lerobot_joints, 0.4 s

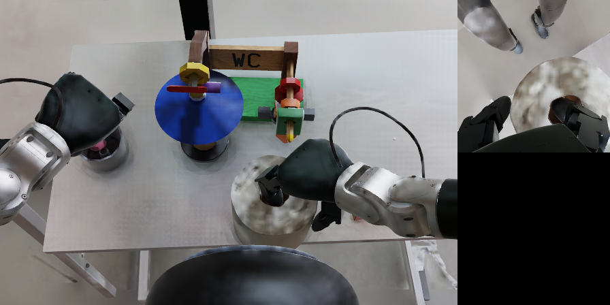R joints -78 -62 106 -21 3 14 -11, 248 -64 87, -22 11 -97, 51 86 -1, 49, tips -16 55 133, -17 113 130, -50 44 61. L joints -63 87 -77 -14 28 7 5, 331 211 162, 14 12 -98, 69 -72 1, 39, tips 29 62 122, 32 109 128, 53 42 46. Camera -8 5 766, 46 3 -89, 1 -100 -3
{"right_j1.pos": -78.5, "right_j2.pos": -61.5, "right_j3.pos": 105.5, "right_j4.pos": -20.5, "right_j5.pos": 3.0, "right_j6.pos": 14.3, "right_j7.pos": -11.5, "right_grip.pos": 51, "right_thumb_x.pos": -16.0, "right_thumb_y.pos": 55.2, "right_thumb_z.pos": 133.1, "right_index_x.pos": -17.3, "right_index_y.pos": 113.5, "right_index_z.pos": 130.3, "right_middle_x.pos": -50.0, "right_middle_y.pos": 43.9, "right_middle_z.pos": 61.3, "left_j1.pos": -62.9, "left_j2.pos": 86.8, "left_j3.pos": -77.3, "left_j4.pos": -13.6, "left_j5.pos": 27.7, "left_j6.pos": 6.7, "left_j7.pos": 5.3, "left_grip.pos": 41, "left_thumb_x.pos": 28.9, "left_thumb_y.pos": 61.6, "left_thumb_z.pos": 122.2, "left_index_x.pos": 32.0, "left_index_y.pos": 108.9, "left_index_z.pos": 127.8, "left_middle_x.pos": 52.8, "left_middle_y.pos": 41.5, "left_middle_z.pos": 46.1}

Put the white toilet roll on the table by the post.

{"right_j1.pos": -83.3, "right_j2.pos": -65.6, "right_j3.pos": 103.3, "right_j4.pos": -25.1, "right_j5.pos": 6.4, "right_j6.pos": 14.5, "right_j7.pos": -7.2, "right_grip.pos": 58, "right_thumb_x.pos": -15.9, "right_thumb_y.pos": 55.8, "right_thumb_z.pos": 133.0, "right_index_x.pos": -17.2, "right_index_y.pos": 113.3, "right_index_z.pos": 130.3, "right_middle_x.pos": -50.0, "right_middle_y.pos": 43.9, "right_middle_z.pos": 61.2, "left_j1.pos": -71.7, "left_j2.pos": 87.0, "left_j3.pos": -74.4, "left_j4.pos": -11.6, "left_j5.pos": 24.4, "left_j6.pos": -7.3, "left_j7.pos": -0.5, "left_grip.pos": 50, "left_thumb_x.pos": 28.9, "left_thumb_y.pos": 61.7, "left_thumb_z.pos": 122.2, "left_index_x.pos": 31.9, "left_index_y.pos": 108.2, "left_index_z.pos": 127.7, "left_middle_x.pos": 52.8, "left_middle_y.pos": 41.5, "left_middle_z.pos": 46.1}
